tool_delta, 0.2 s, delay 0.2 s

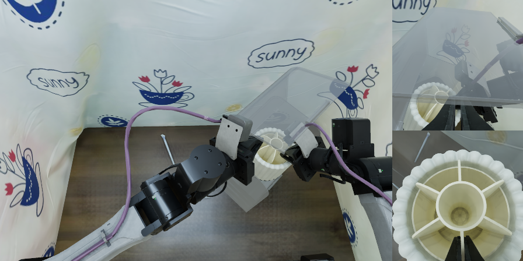R 255 635 246, -46 78 43, 72 4 70, 2. L 138 487 219, 77 20 60, 62 -45 -65, 5. Camera 938, 2 89 45, 100 -2 0

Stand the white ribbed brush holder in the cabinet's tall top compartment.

R491510538497501498498 L500500500500500500501
